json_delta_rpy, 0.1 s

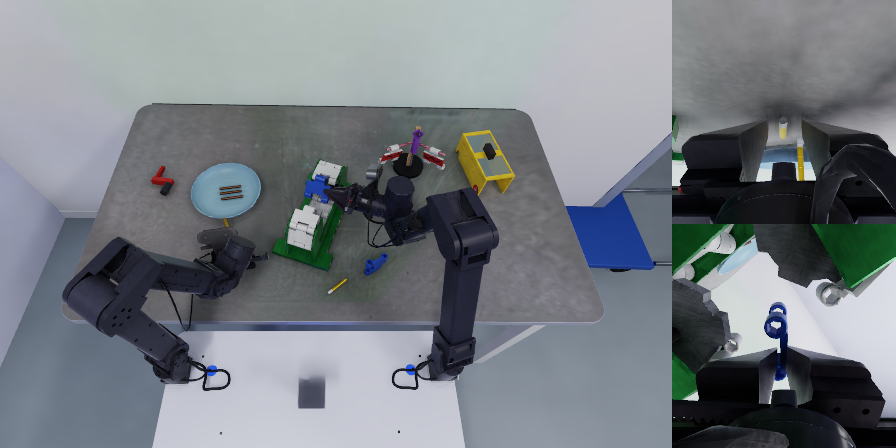R 404 -37 152, 34 94 0, -77 28 58, 6. L 301 207 11, 70 11 -71, -15 99 0, 29. Camera -166 -34 928, 52 -2 -85, -1 -100 2

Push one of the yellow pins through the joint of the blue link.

{"right": {"grip": 0.00}, "left": {"position": {"x": -0.2, "y": 0.3, "z": 0.4}, "rotation": {"roll": -0.3, "pitch": -0.4, "yaw": -0.2}, "grip": 0.00}}
